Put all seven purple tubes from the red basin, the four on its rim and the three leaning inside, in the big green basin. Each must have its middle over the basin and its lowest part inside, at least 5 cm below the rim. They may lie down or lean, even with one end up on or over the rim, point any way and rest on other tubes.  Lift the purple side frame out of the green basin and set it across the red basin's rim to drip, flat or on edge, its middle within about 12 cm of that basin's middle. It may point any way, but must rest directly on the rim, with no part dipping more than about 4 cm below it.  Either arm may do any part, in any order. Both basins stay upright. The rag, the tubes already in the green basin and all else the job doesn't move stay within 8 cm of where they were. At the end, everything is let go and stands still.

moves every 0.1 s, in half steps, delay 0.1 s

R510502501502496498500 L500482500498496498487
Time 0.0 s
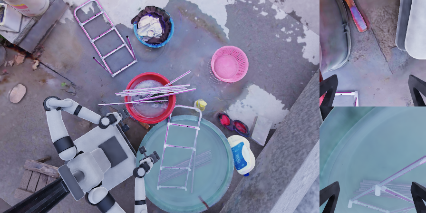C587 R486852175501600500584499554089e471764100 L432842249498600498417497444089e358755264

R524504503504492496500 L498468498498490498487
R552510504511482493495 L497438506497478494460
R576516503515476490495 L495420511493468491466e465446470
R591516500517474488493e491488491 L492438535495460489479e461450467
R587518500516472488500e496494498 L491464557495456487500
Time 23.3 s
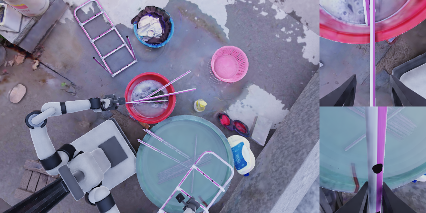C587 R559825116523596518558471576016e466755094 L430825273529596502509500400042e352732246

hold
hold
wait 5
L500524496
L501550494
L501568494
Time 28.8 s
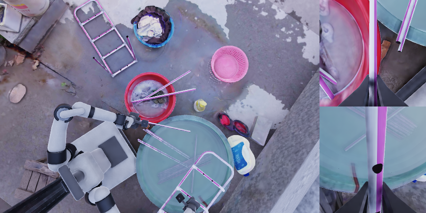C587 R559825116523596518558471576016e466755094 L471828241536593495476504403008e386738253

L599516411499524510493
L595524410499524510493
L584550419501526510493
L579568423501528510493
L571586428501528512493
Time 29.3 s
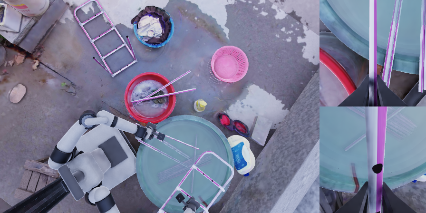C587 R559825116523596518558471576016e466755094 L495834224527596492458504409008e413747244

L567592429501528512493
L560594430501526510493
L554598436501524510493
L533596456499518508493
L518588468497512506493
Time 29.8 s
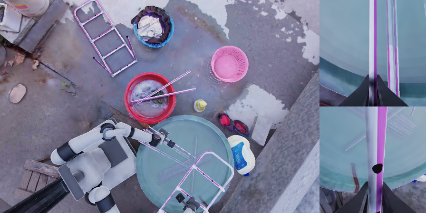C587 R559825116523596518558471576016e466755094 L510856213517598491440502420008e432763229

L502574482496508504493
L496564500
L494550501
L494542501
L496526498
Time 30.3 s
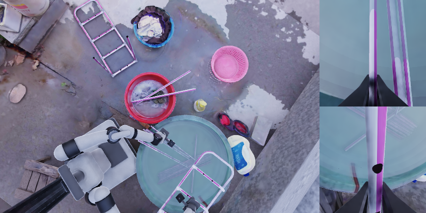C587 R559825116523596518558471576016e466755094 L510873213514598489437500422008e435774224

L499516494
L499508494500502500514
L499506492500502500514
L501502492500502500512
L503500492
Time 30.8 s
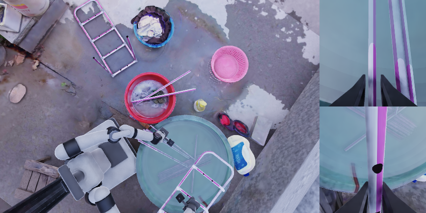C587 R559825116523596518558471576016e466755094 L509876214514598489437500422019e435777224

L503500494
L502500496
L502500496
L502486496
L500474496
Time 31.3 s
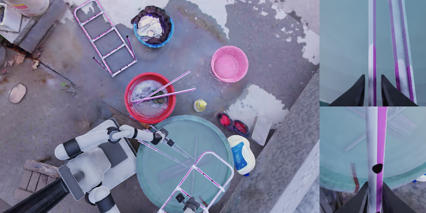C587 R559825116523596518558471576016e466755094 L509876213514598489437500422020e435776224

L502438500498496498500
L500408514498490496500
L504382539498480486508e462434568
L502372553496474481508e448436581
L496378572494468479513
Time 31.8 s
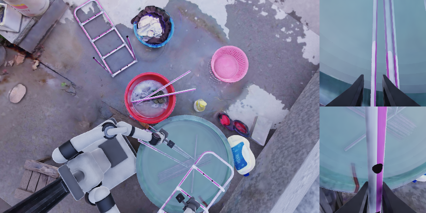C587 R559825116523596518558471576016e466755094 L509857213521597487442502419025e430766232

L494384584497464477509
L491404592495464475509
L493422596495464475505
L490454618493464475500
L489476628493464475500
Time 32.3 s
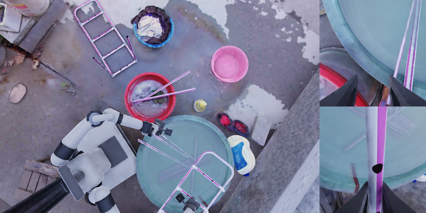C587 R559825116523596518558471576016e466755094 L508835234543590493468507405039e415756249

L486490637493462475500
L482500635491464477500
L485502633491466477500
L486500635491464475500
L486500625493466477500
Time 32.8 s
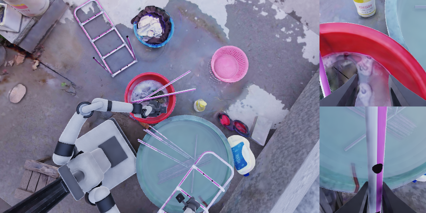C587 R559825116523596518558471576016e466755094 L506832266562579504499506400039e401758259

L485502613492470481500
L491502576493480487500
L497500546495486489500
L502498514497494494500
L504496502
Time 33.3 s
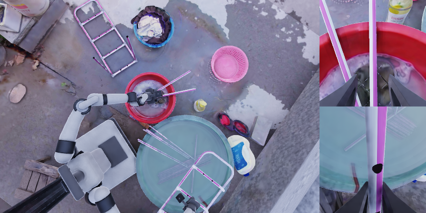C587 R559825116523596518558471576016e466755094 L503833287569571514518502402039e396761263

L504496500
L504496500
L504496500
L504496500
L502496500
L502496498
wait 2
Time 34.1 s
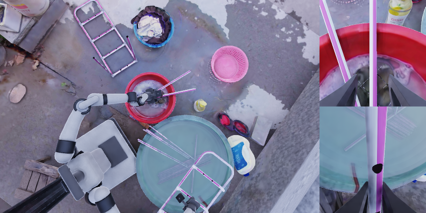C587 R559825116523596518558471576016e466755094 L503833287570570514518501402039e396762263

L500528500498500502500
L500558500498500504500
L498558500
L504558486
L505558491
L503548494
